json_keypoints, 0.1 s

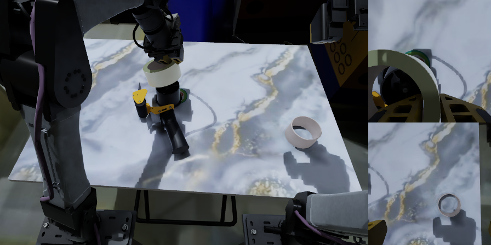R 279 -277 321, 48 0 -88, -2 -100 -1, 94. L 417 51 149, 20 -29 -94, -11 -96 27, 15. Camera -76 4 565, 56 2 -83, 3 -100 -1
{"right": {"points": [221.5, -276.9, 425.6, 280.6, -220.2, 321.0, 278.3, -334.3, 320.1]}, "left": {"points": [392.7, 86.2, 261.3, 414.6, 34.6, 153.8, 418.5, 68.2, 144.2]}}

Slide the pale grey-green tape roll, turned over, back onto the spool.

{"right": {"points": [221.4, -276.9, 425.6, 280.6, -220.0, 321.0, 278.3, -334.4, 320.1]}, "left": {"points": [391.1, 85.3, 246.8, 413.4, 40.9, 137.1, 415.6, 60.0, 131.6]}}
